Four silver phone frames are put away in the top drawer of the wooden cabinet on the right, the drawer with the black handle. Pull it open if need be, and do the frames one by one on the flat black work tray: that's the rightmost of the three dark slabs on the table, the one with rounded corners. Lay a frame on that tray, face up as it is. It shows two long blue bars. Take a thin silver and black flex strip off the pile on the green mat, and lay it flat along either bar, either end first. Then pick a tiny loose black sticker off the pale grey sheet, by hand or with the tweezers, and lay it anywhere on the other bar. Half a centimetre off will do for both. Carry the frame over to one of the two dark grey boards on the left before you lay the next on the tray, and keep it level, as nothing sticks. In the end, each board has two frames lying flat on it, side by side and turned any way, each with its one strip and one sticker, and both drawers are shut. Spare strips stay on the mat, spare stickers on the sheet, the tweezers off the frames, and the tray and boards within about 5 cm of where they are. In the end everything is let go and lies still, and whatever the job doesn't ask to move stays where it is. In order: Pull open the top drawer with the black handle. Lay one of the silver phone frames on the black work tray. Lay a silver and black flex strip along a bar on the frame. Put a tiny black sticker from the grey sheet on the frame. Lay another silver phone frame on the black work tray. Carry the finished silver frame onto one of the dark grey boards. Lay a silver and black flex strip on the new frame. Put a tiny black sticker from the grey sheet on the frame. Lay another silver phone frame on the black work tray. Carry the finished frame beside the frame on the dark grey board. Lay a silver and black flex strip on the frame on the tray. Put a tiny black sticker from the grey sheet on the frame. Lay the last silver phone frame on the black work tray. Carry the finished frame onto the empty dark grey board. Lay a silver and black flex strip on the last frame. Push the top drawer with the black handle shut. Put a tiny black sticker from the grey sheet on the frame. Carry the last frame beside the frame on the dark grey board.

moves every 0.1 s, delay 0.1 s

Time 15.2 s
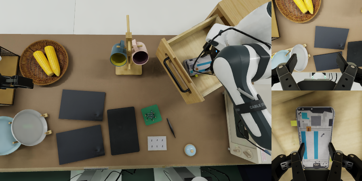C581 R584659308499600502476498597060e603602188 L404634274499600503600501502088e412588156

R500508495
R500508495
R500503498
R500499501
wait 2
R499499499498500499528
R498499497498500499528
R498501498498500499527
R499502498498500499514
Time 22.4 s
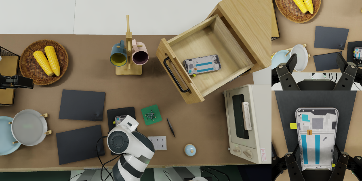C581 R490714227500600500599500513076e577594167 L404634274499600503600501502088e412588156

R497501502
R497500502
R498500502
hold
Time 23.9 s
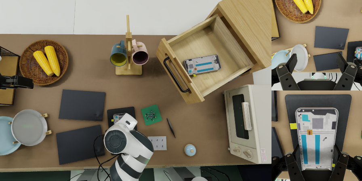C581 R488706231500600502599499512076e578593165 L404634274499600503600501502088e412588156

R539419516497487500490
R549424523496481500490
R552431526496477500490
R551436526495473501490
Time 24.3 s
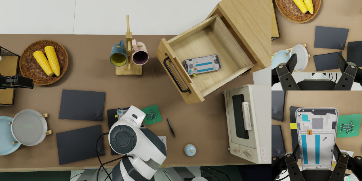C581 R500680241502600504597497526076e585588159 L404634274499600503600501502088e412588156

R548440524495471501490
R544441523495469501490
R542442522495467501490
R540443522495466502490
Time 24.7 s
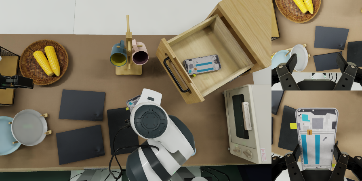C581 R514664250502600504587496549076e589587157 L404634274499600503600501502088e412588156

R539443523495465502490
R540446525495464502490
R541448527495463502490
R542456531495463502490
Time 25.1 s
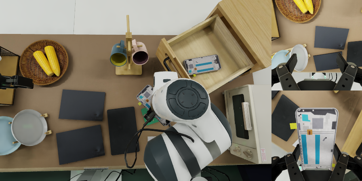C581 R528647260503600504566495575076e592587159 L404634274499600503600501502088e412588156

R544462536495463503490
R547472540495463502490
R549478544495464502490
R552486547496464502490
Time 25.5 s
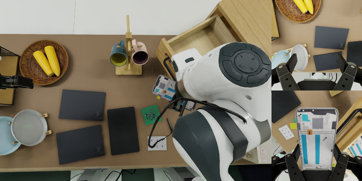C581 R543635271502600503537496593076e594588164 L404634274499600503600501502088e412588156

R554491549497465502490
R557495551497467501490
R559497552497468501490
R559499553500471501490
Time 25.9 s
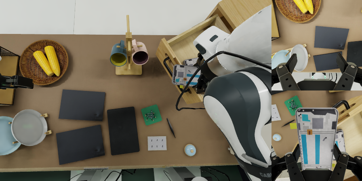C581 R562633286502600502506498600076e596593175 L404634274499600503600501502088e412588156

R558500554503473502490
R550510547503479502490
R542519541502483502490
R524535530499488502490
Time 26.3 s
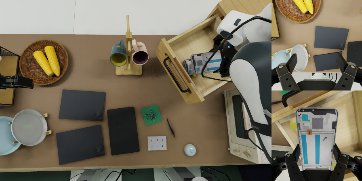C581 R580635300501600504484496599076e600600186 L404634274499600503600501502088e412588156

R511549522496491502490
R500552514496494501490
R494550508498495501490
R494539503500496501490
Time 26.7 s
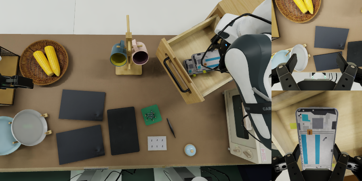C581 R585649307501600500479501598076e601605191 L404634274499600503600501502088e412588156

R495528498501496501490
R497518496501496501490
R499512494501497501490
R500505493501497501490
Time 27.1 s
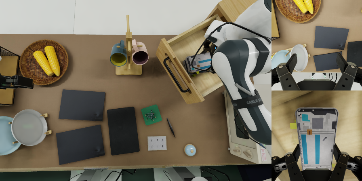C581 R583659309501600499478501598076e601605192 L404634274499600503600501502088e412588156

R500501493501497501490
R501498493502497501490
R501497494502497501490
R501499494501497501490
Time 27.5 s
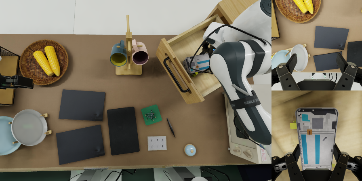C581 R583661308501600499478501598076e601605192 L404634274499600503600501502088e412588156

R501502495501497502490
R501504495501497502490
R501507496
R500507495
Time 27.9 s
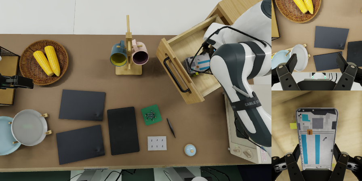C581 R583661308501600500478500597076e602604190 L404634274499600503600501502088e412588156

R499506495
R499505494
R499504494
R499503494
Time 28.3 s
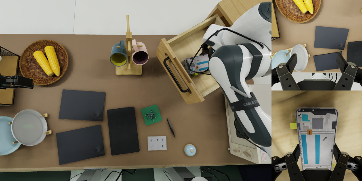C581 R584662308501600500477500597076e602603190 L404634274499600503600501502088e412588156

R499504493
R499504493
R499504493
R499504493
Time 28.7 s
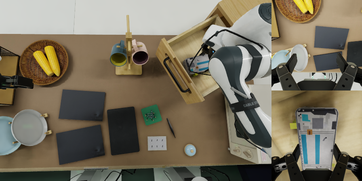C581 R584662308501600501477499597076e602602189 L404634274499600503600501502088e412588156

R499504494
R499503494
R499502495
R498502497
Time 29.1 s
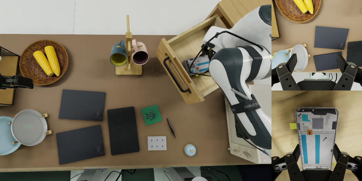C581 R584663307501600501476499597076e602602188 L404634274499600503600501502088e412588156

R498502498
R498502499
R498502500
R498502500
